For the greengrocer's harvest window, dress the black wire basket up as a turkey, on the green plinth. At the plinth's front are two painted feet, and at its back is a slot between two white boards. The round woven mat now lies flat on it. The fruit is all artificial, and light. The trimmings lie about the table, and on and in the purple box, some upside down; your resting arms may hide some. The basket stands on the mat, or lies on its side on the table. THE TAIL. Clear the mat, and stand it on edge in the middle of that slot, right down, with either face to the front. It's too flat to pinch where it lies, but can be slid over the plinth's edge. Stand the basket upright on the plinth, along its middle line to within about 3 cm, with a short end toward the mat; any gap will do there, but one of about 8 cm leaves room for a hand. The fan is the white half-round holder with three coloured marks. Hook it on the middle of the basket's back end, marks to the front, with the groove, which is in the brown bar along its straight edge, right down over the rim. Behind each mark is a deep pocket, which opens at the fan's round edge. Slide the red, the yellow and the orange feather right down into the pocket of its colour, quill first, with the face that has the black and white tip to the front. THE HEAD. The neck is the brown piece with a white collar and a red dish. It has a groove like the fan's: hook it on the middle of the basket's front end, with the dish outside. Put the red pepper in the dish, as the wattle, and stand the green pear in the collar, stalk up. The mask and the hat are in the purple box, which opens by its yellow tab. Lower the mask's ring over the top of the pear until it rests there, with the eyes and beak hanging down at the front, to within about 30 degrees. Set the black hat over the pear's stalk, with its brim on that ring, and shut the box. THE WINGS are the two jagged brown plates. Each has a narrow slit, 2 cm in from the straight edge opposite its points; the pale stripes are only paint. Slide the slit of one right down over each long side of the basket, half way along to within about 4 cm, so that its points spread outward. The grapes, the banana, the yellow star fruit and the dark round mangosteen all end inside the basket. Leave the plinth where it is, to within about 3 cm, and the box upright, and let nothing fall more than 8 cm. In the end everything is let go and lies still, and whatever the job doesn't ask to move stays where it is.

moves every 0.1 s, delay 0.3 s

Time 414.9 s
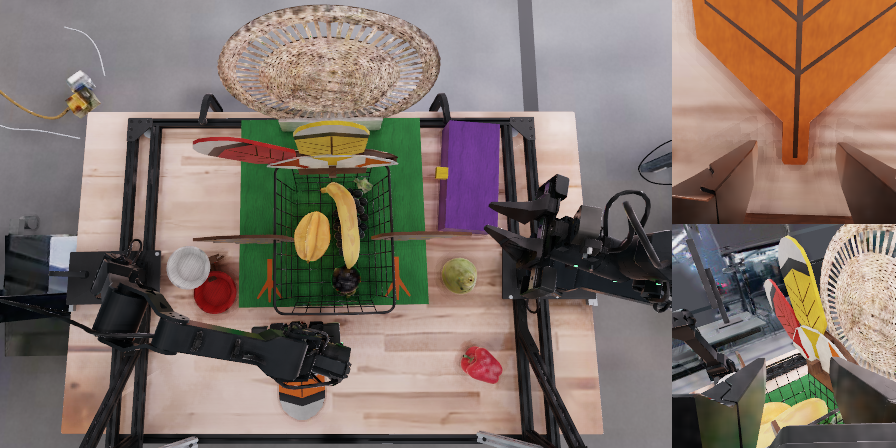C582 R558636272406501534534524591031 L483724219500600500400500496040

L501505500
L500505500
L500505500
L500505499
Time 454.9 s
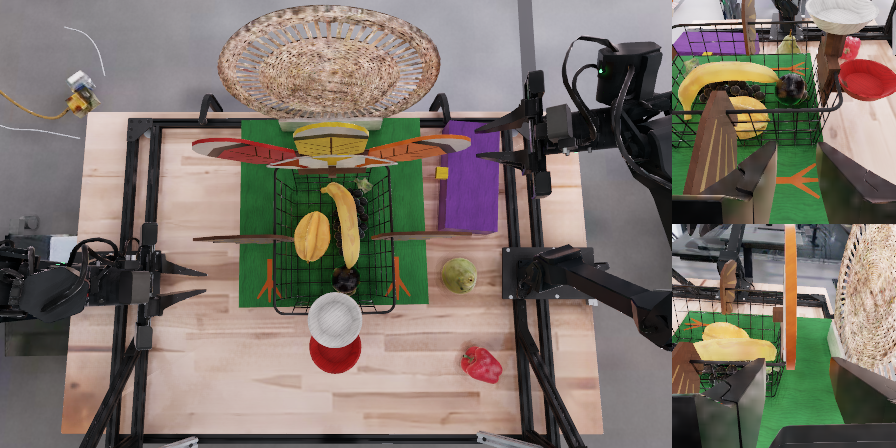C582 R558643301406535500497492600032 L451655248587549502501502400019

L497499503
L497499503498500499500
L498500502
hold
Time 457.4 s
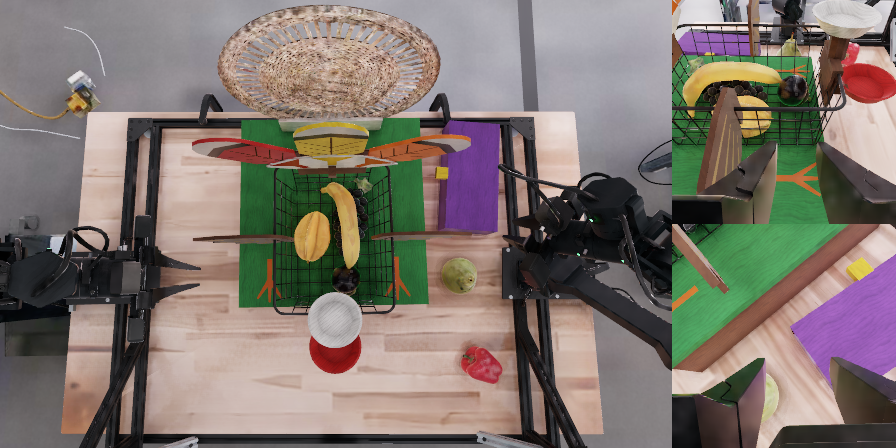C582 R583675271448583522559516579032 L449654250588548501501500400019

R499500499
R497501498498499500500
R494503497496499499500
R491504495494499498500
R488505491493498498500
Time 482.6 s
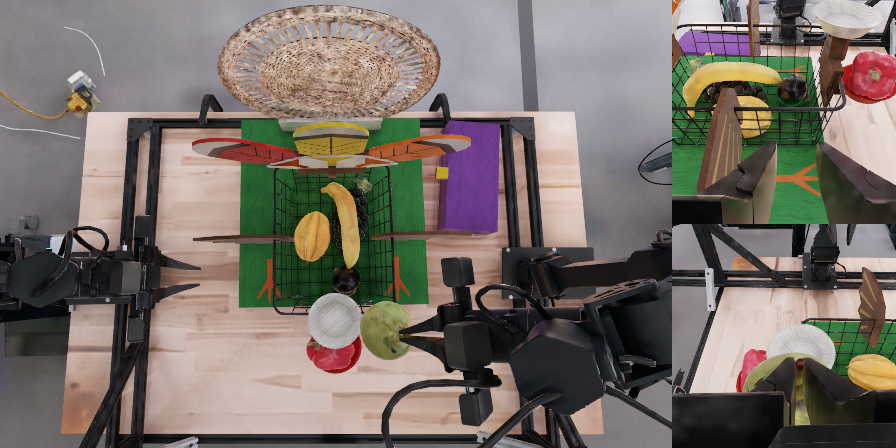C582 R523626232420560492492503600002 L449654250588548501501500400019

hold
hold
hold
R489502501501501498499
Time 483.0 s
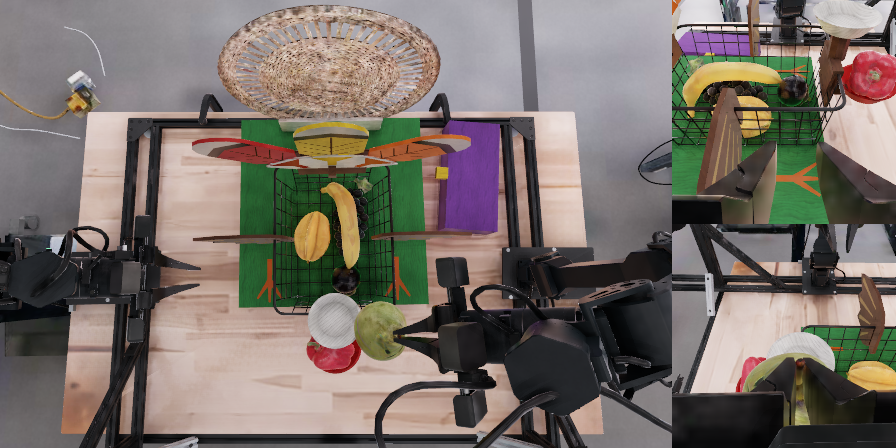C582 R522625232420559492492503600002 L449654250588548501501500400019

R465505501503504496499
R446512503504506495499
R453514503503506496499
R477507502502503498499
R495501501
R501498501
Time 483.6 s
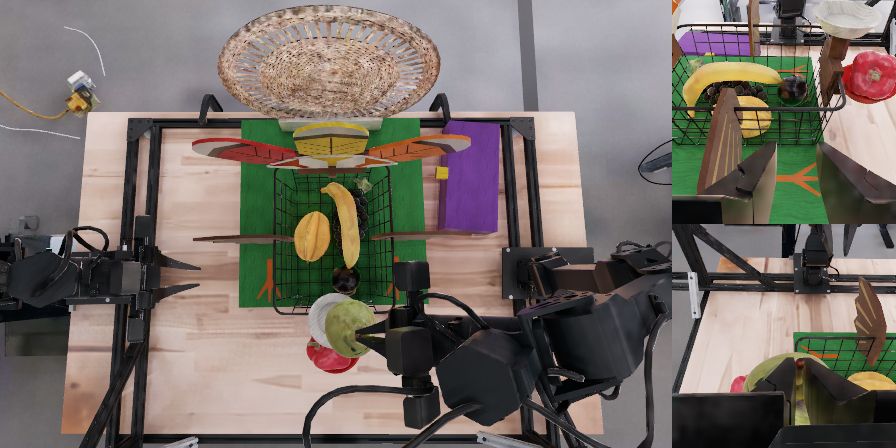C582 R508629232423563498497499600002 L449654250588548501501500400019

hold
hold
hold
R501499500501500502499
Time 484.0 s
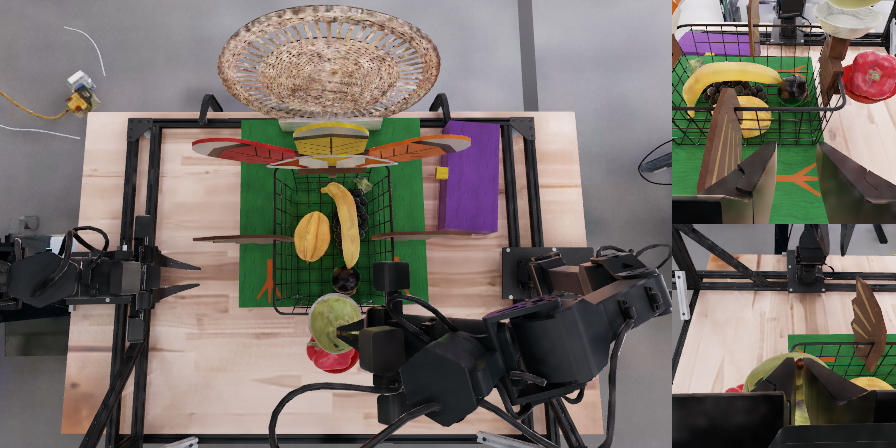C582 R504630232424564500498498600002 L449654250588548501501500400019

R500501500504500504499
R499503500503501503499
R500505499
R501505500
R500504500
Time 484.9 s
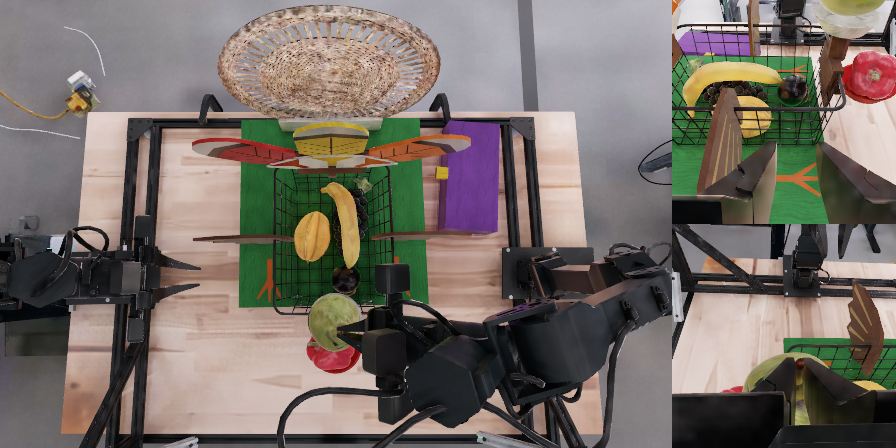C582 R504633232422562502499495600002 L449654250588548501501500400019

R500505500
R500505500
R500504499
R500504499
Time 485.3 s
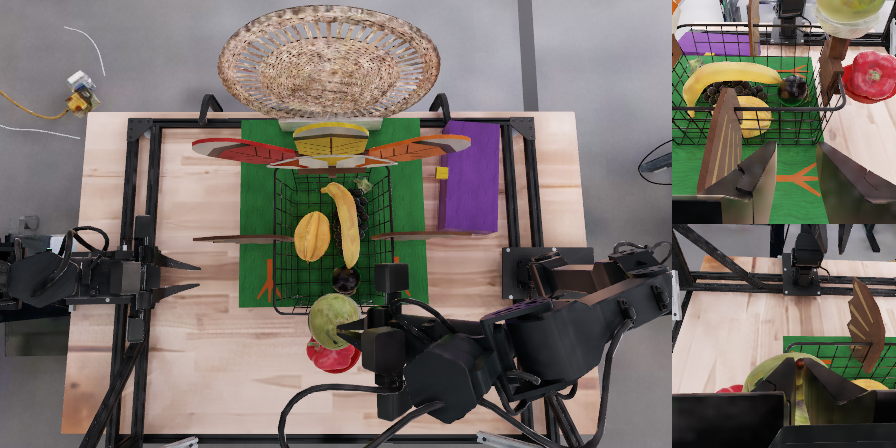C582 R504635233422562502499495600002 L449654250588548501501500400019

hold
hold
hold
hold
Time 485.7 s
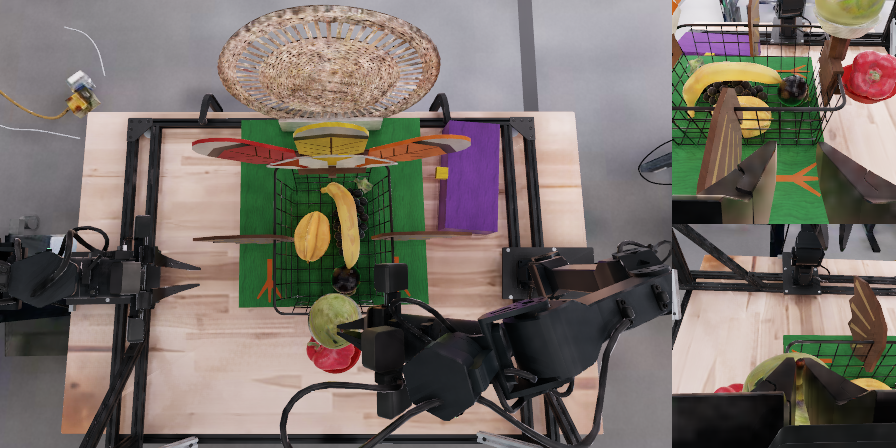C582 R504636233421562502499495600002 L449654250588548501501500400019

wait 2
R500500500501500500540
R500500500501499500540
R500500501500500500534
R500500500500500500515
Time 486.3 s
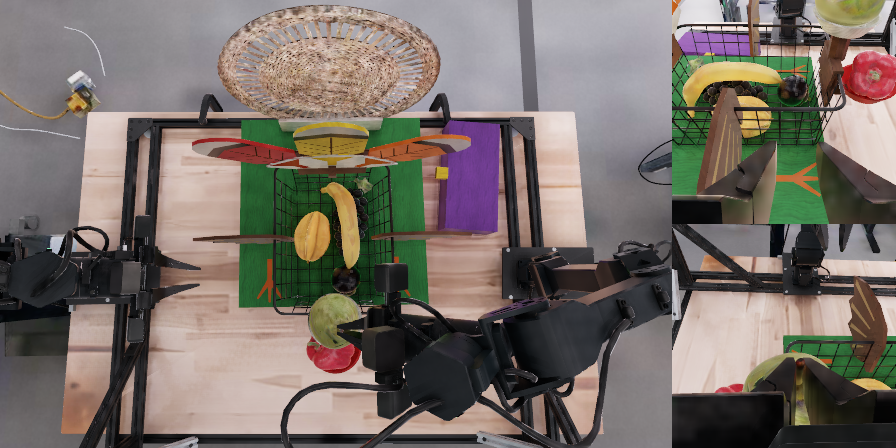C582 R505636232421561502499495600006 L449654250588548501501500400019

hold
hold
hold
hold
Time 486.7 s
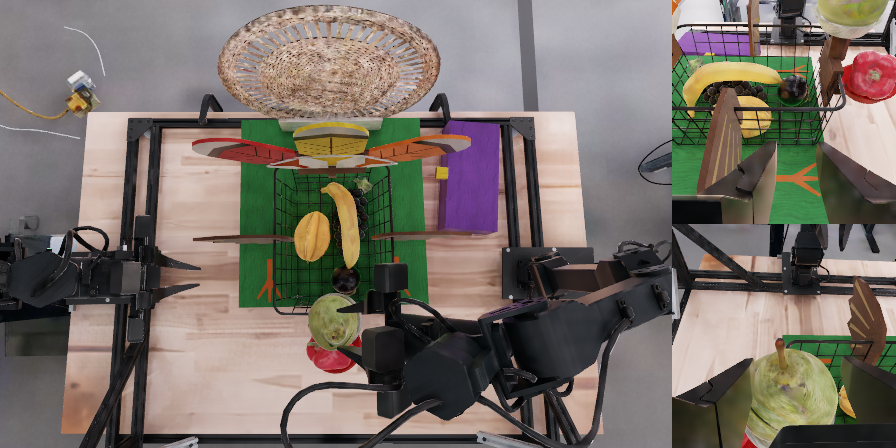C582 R505636233421562503499494600044 L449654250588548501501500400019

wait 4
R510492499
R531477499
R537473499
R523483500
R505496501
hold
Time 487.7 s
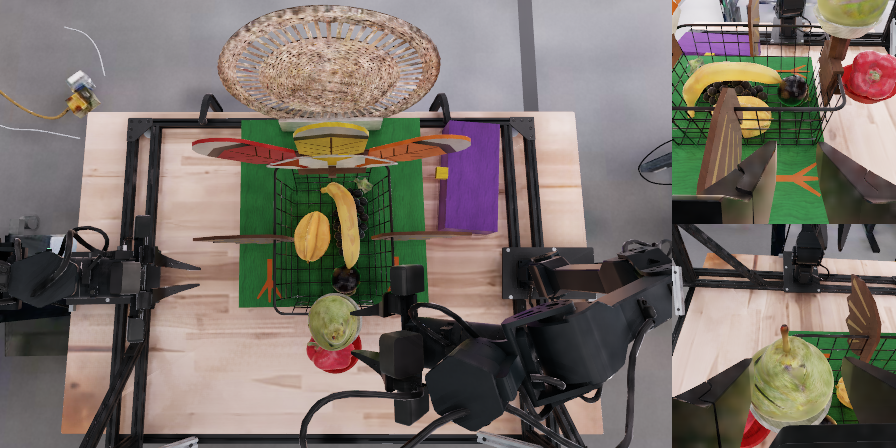C582 R511631232421562502498494600044 L449654250588548501501500400019

hold
hold
hold
hold
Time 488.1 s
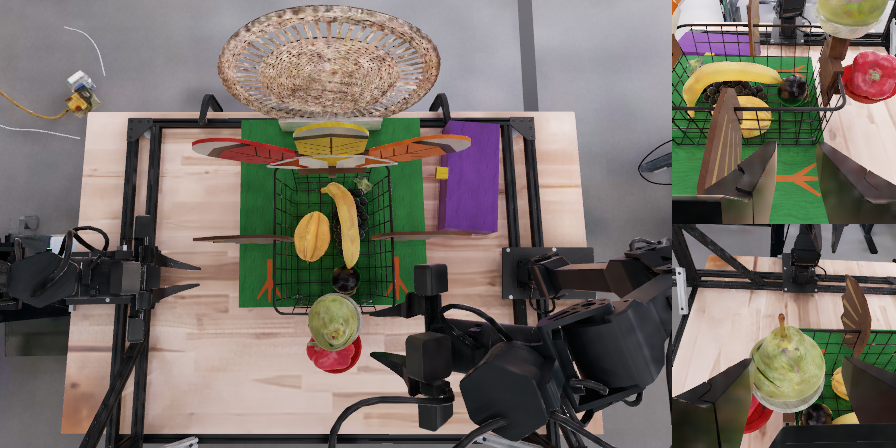C582 R515628232421561503499494600044 L449654250588548501501500400019

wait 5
R501501504
R504506515502502497500
R508513530504504494500
R514519545506506492500
R520524556507507490500
R529529562507508487500
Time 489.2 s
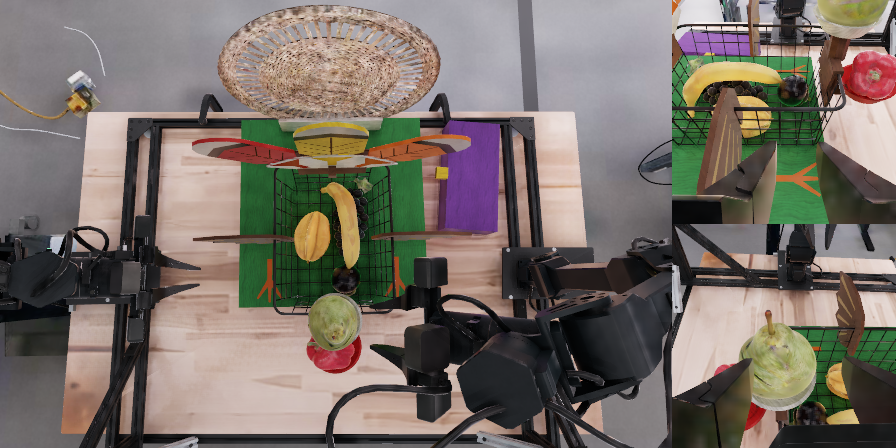C582 R516630238424564506501492600044 L449654250588548501501500400019

R538533565506508485500
R547535563505509484500
R554537558503509483500
R560538550500509483500
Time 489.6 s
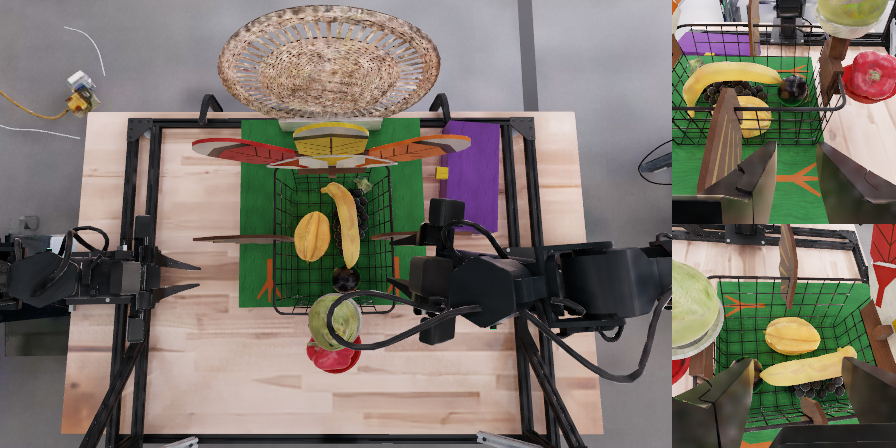C582 R525639259434573518509483598044 L449654250588548501501500400019

R563537541498509484500
R563536530496508485500
R560533520495508487500
R554531511494507489500
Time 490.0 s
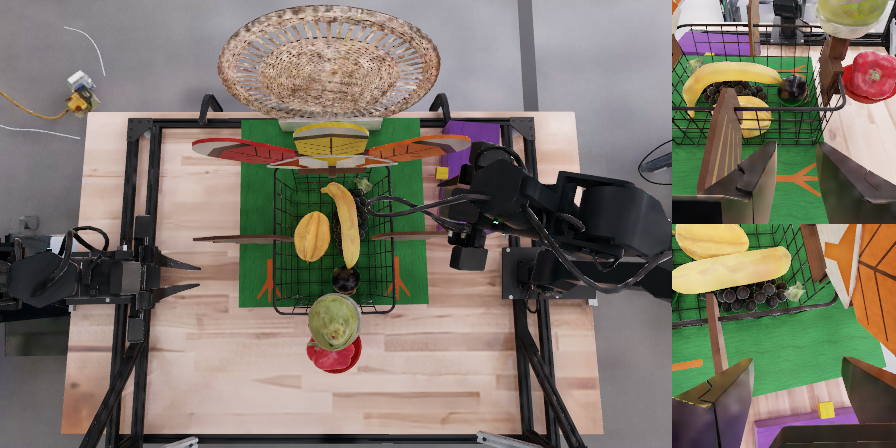C582 R548653282456586527516478596044 L449654250588548501501500400019

R547527505494506492500
R538522500495505494500
R527516498496503496500
R515509498497502498500
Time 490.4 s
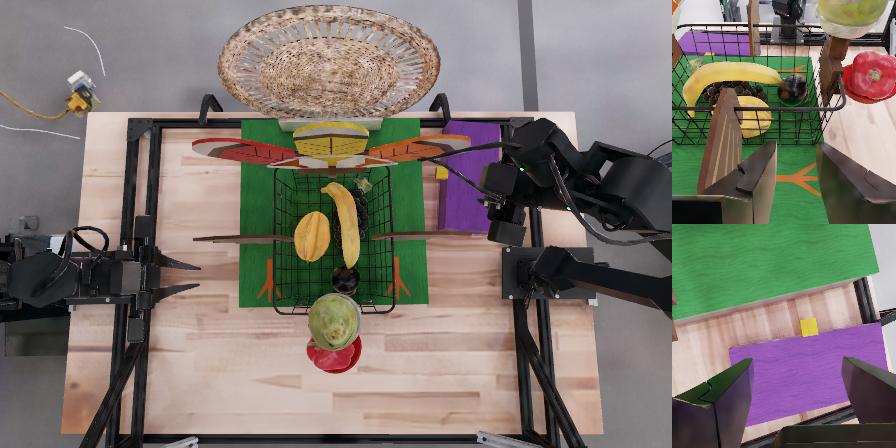C582 R571666290474593524523482596044 L449654250588548501501500400019

R506503499
hold
hold
hold
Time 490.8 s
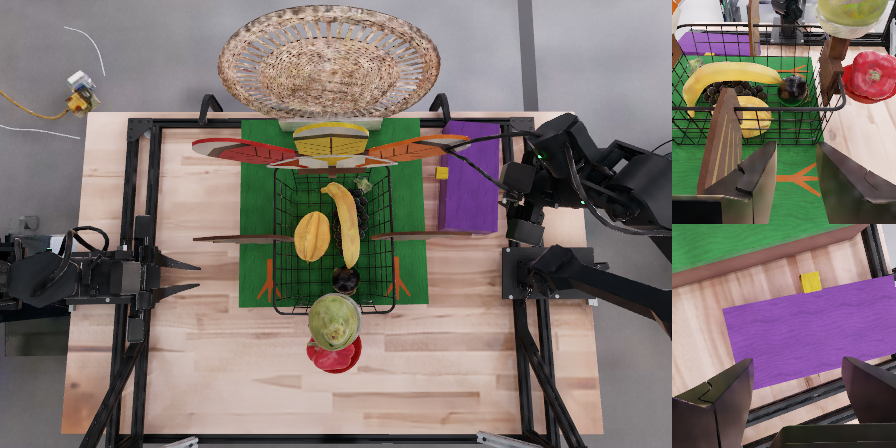C582 R581671289479596520526485595044 L449654250588548501501500400019

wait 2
R495506506499498499500
R482523520497495497500
R470544537494492496500
R466563545492490496500
R472572542491489497500
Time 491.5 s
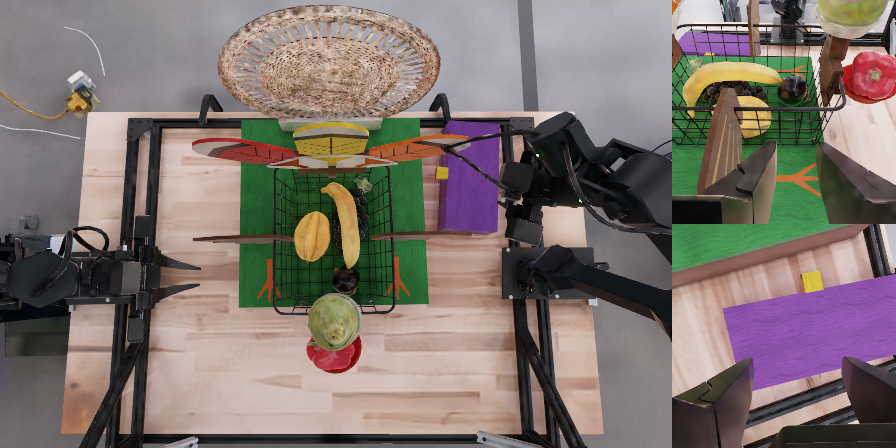C582 R578674292480596518524487596044 L449654250588548501501500400019

R481568532493490498500
R490547519495494499500
R497520508498497500500
R499504502
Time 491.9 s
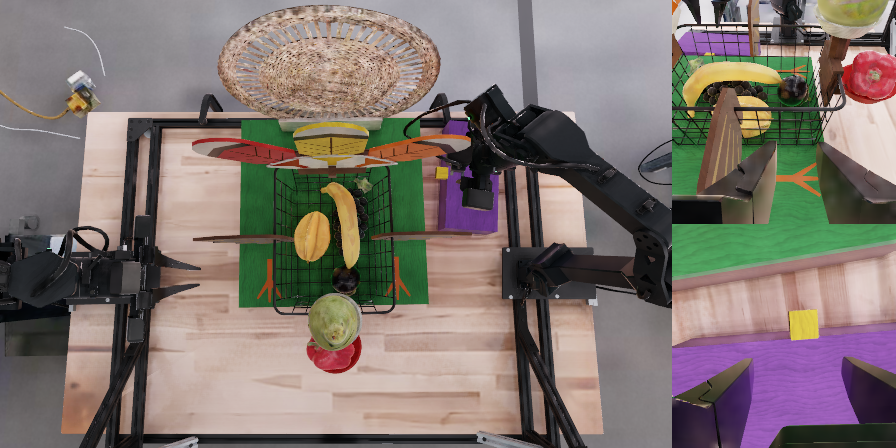C582 R567701308483598504509498600044 L449654250588548501501500400019

hold
hold
hold
R497512501
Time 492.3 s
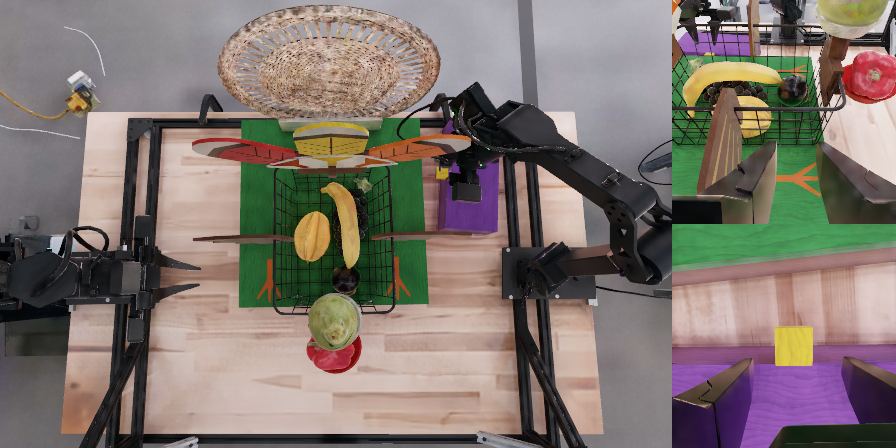C582 R566706309482598501507500600044 L449654250588548501501500400019

R492533502
R491540500
R496523499
R499505501
hold
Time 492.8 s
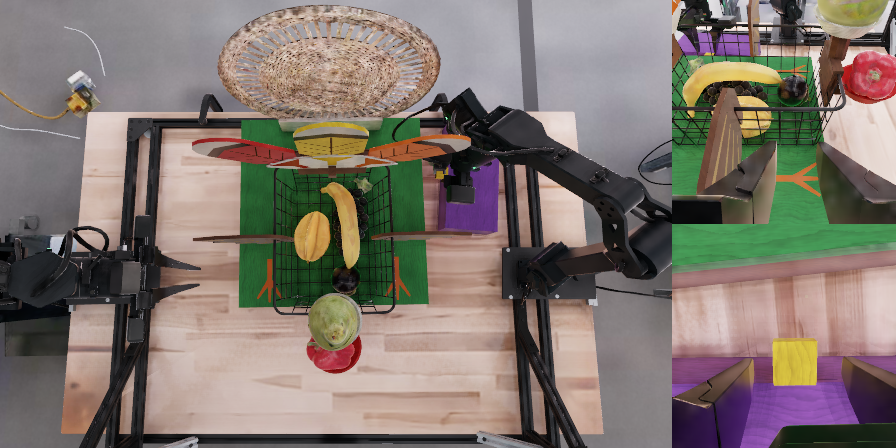C582 R564716309482598501507500600044 L449654250588548501501500400019

hold
hold
hold
R500500500500501500495
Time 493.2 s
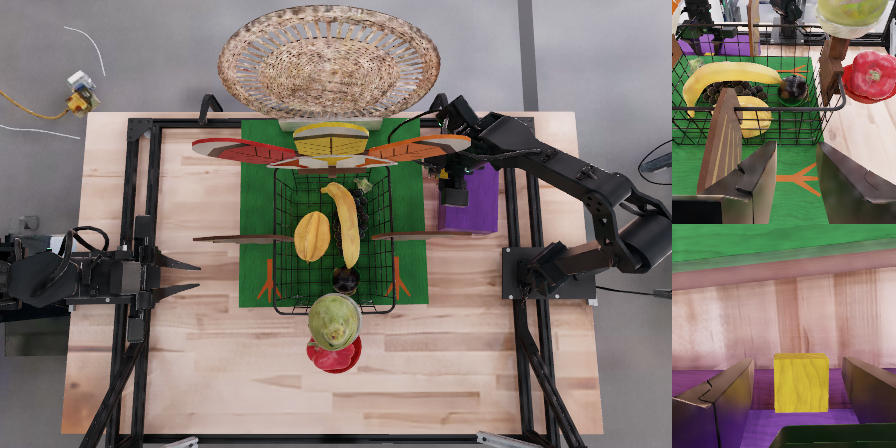C582 R564717309482598501507500600044 L449654250588548501501500400019

R500500500500501500495
R500500500500500500494
R500500500500500500494
R500500500500500500494
R500500500500500500494
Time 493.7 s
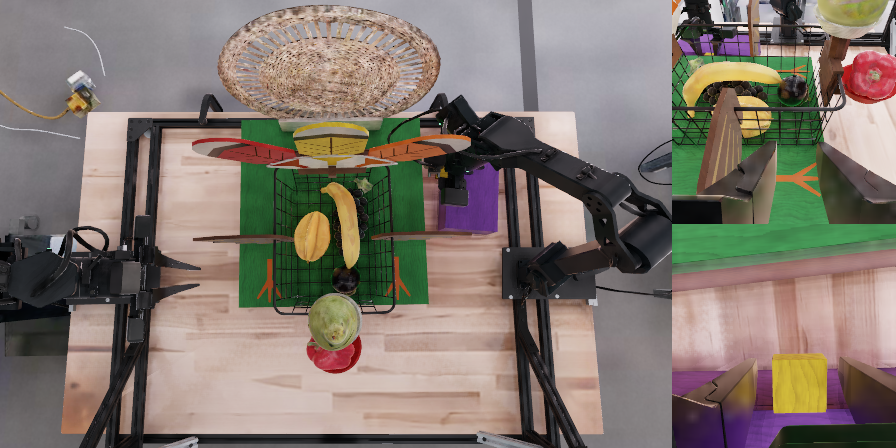C582 R564717309482598501508500600040 L449654250588548501501500400019

R500500500500500500494
R500500499500500500494
R500500500500500500494
R501500500500500500494
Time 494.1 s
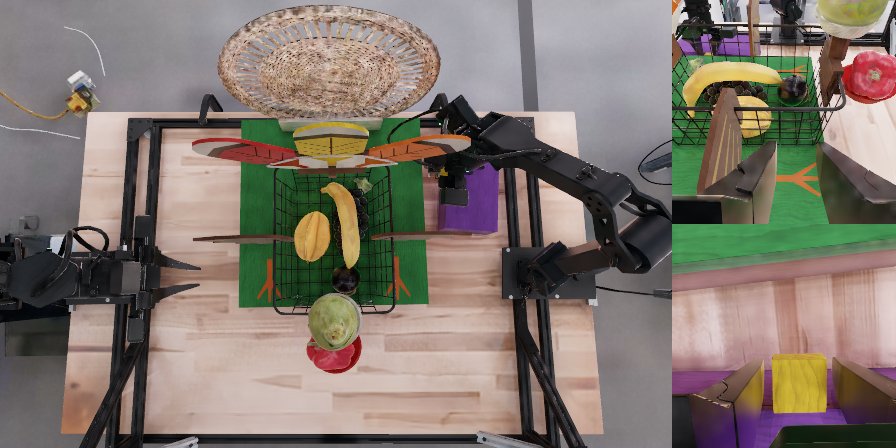C582 R564717309482598501508500600031 L449654250588548501501500400019

R500500500500500500494
R500501500500500500494
R500500500500500500495
R500500500500500500495
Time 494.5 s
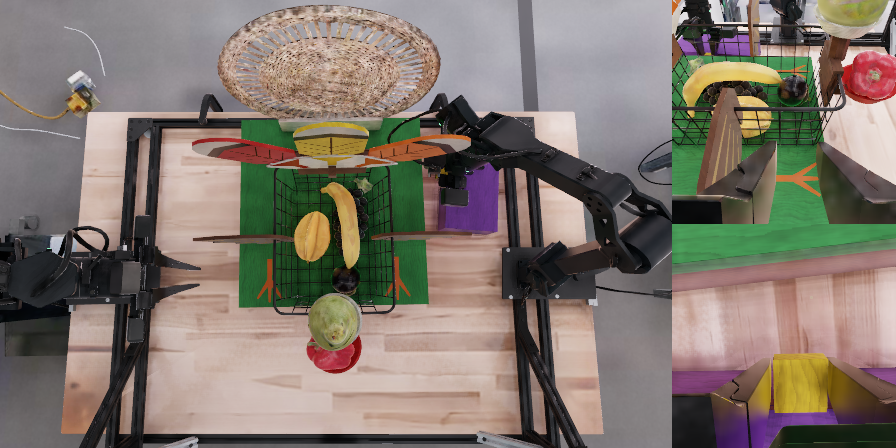C582 R564717309482598501508500600026 L449654250588548501501500400019

R499500500500500500507
hold
hold
hold
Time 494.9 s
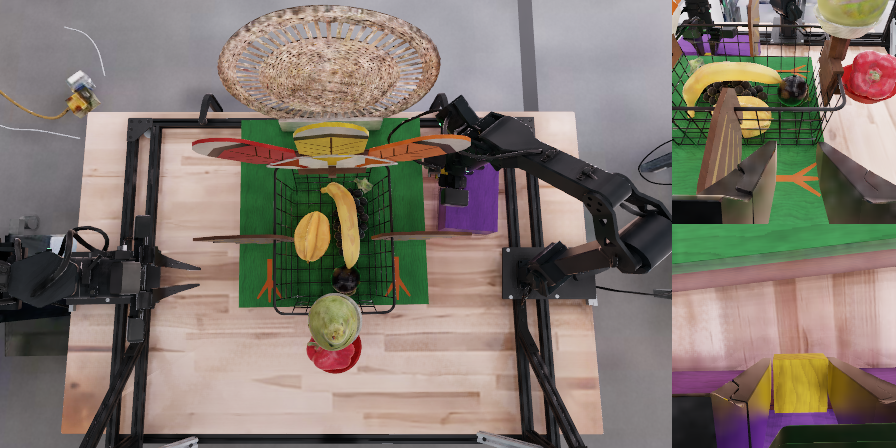C582 R564717309482598501508500600026 L449654250588548501501500400019

R501494500
R502488500500500502500
R502485500
R502485499500500503500
R502484500
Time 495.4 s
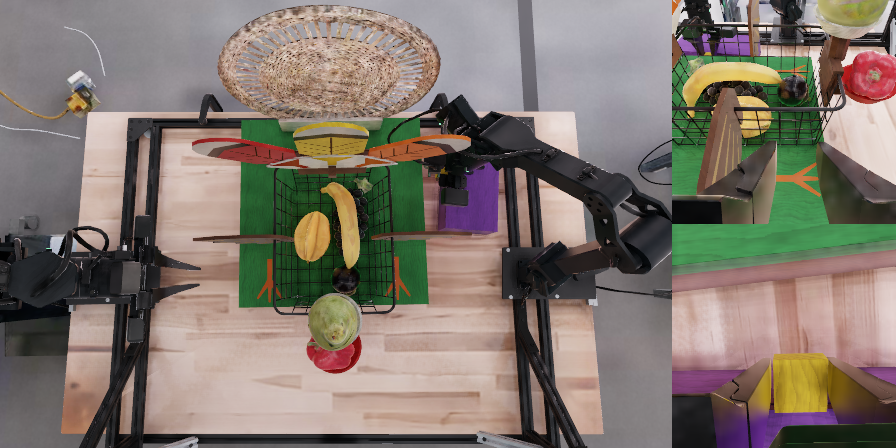C582 R564715309482598501508500600026 L449654250588548501501500400019

R502489500
R502489500501500502500
R504488500501500503500
R505485499500500503500
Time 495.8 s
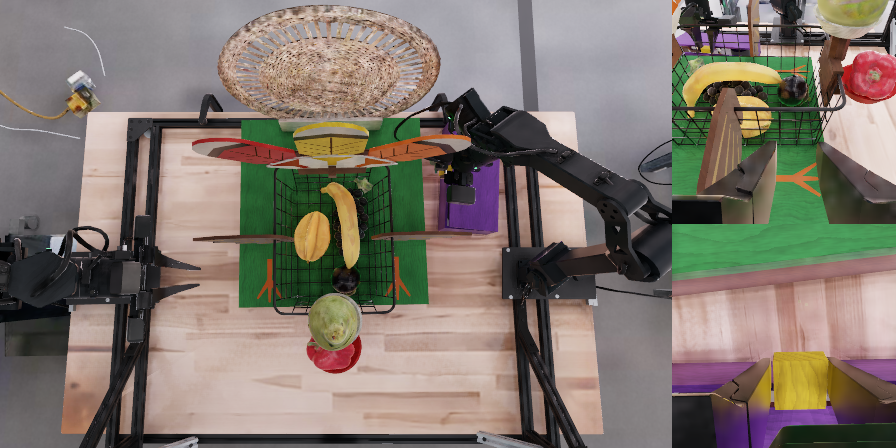C582 R565710309479598501508500600026 L449654250588548501501500400019

R506485499500500503500
R506485499
R504489499500500502500
R505489500
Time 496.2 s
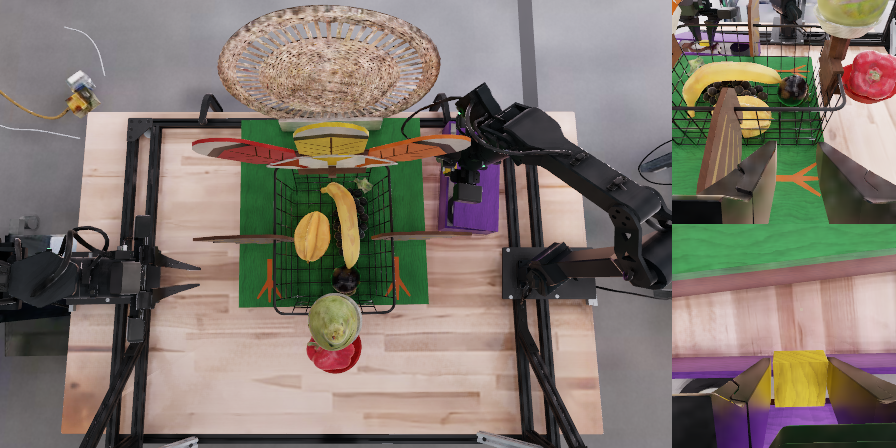C582 R566706309476597502508500600026 L449654250588548501501500400019

R508488499500500502500
R509487500501500503500
R509488499
R509488499500500502500
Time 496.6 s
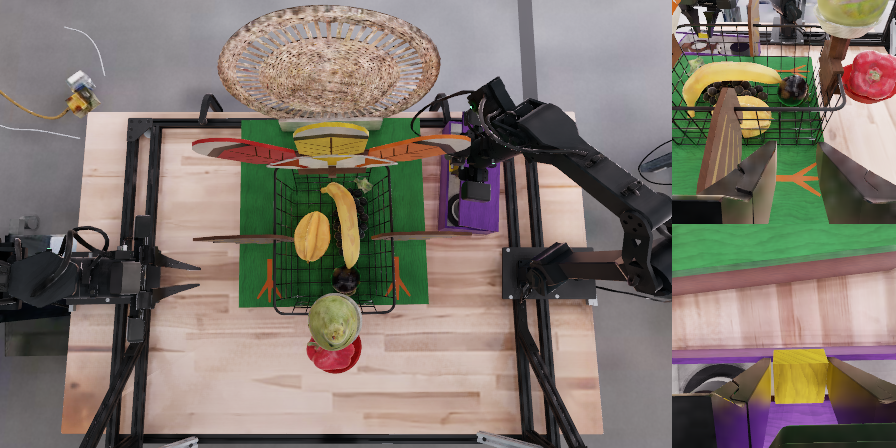C582 R568700309473596502508500600026 L449654250588548501501500400019

R507489499
R508490499501500502500
R510491499501500503500
R512490499
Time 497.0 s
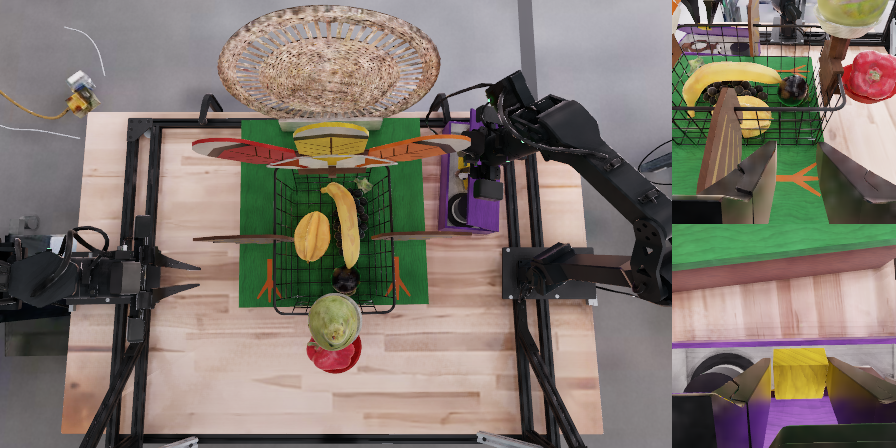C582 R572695309470595502508501600026 L449654250588548501501500400019

R512491498500499502500
R512490499500500502500
R509492499
R510493499500500502500
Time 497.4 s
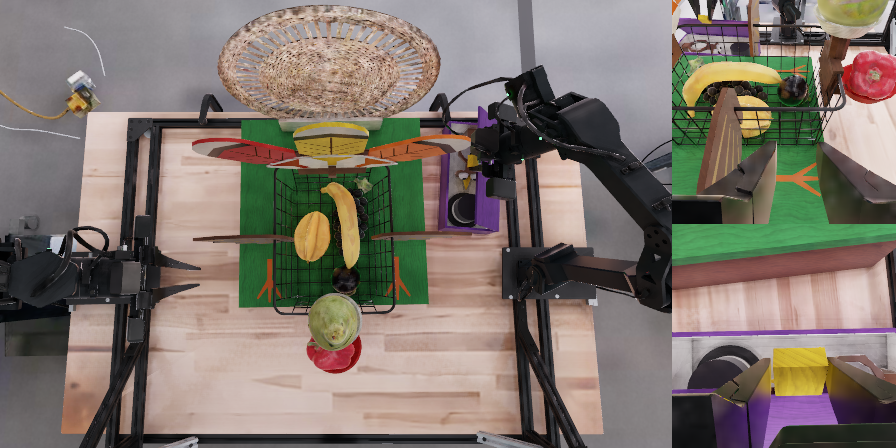C582 R575692308466594503508500600026 L449654250588548501501500400019

R512494499
R513493498501500503500
R513493499
R514493499500500502500
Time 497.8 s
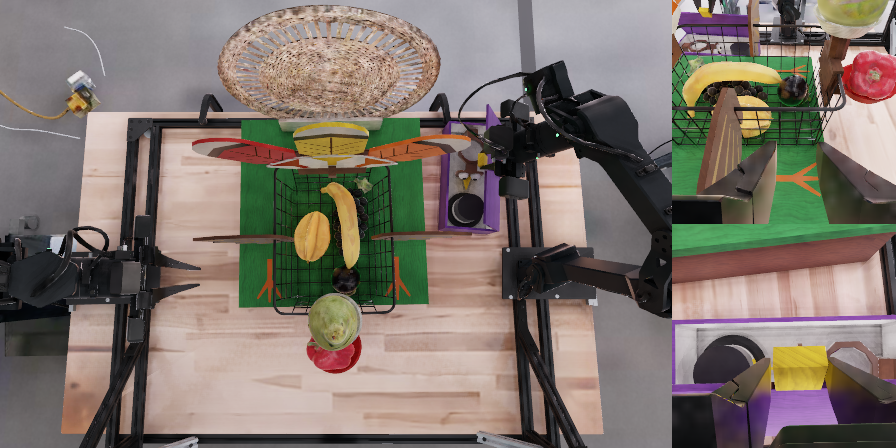C582 R580689308463593502508501600026 L449654250588548501501500400019

R511495499
R512496499500500502500
R513497498500500502500
R515496499501500502500
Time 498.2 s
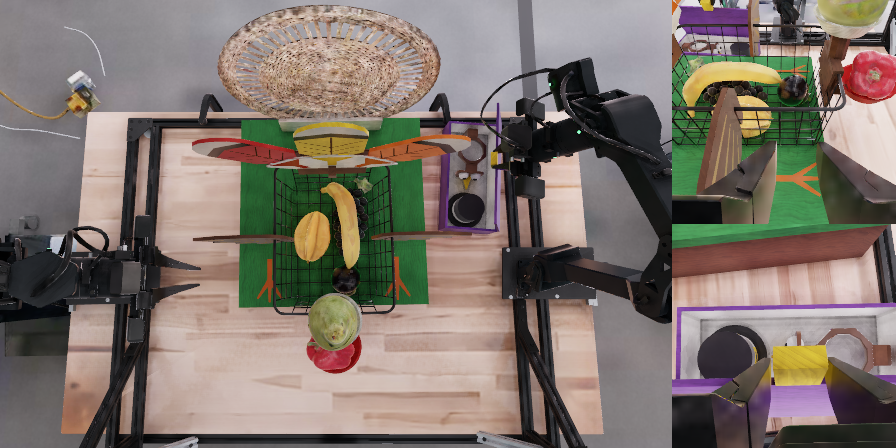C582 R584686308461592503508500600026 L449654250588548501501500400019

R515497499501500502500
R515498498500500502500
R512498498
R512499499500500502500
